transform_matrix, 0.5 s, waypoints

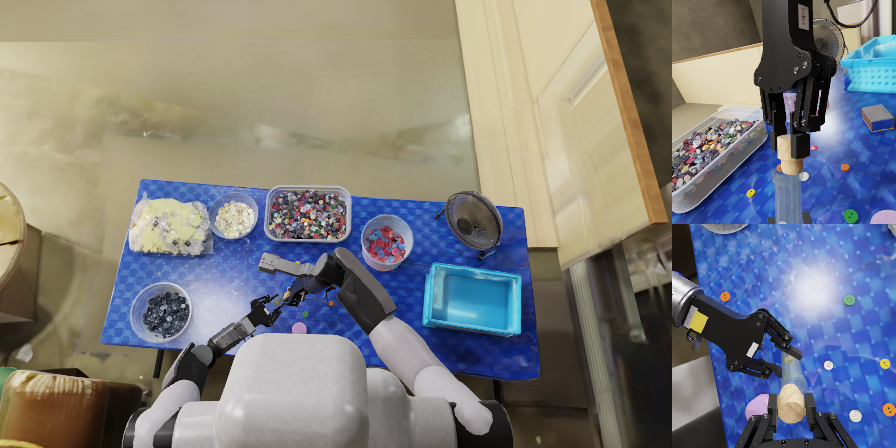R 314 90 151, -5 45 -89, 93 -31 -21, 25. L 310 132 78, 62 -72 -31, -79 -57 -24, 25. Camera 58 -22 1419, 34 -2 -94, -2 -100 1
right matrix: 0.370 0.928 -0.048 0.314 0.837 -0.310 0.451 0.090 0.404 -0.207 -0.891 0.151; gripper: 0.025
left matrix: 0.001 -0.785 0.619 0.310 -0.395 -0.569 -0.721 0.132 0.919 -0.244 -0.311 0.078; gripper: 0.025

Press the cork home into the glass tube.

right matrix: 0.370 0.928 -0.042 0.315 0.839 -0.314 0.443 0.092 0.398 -0.199 -0.895 0.142; gripper: 0.000
left matrix: -0.010 -0.789 0.615 0.310 -0.386 -0.564 -0.730 0.127 0.922 -0.245 -0.299 0.082; gripper: 0.000
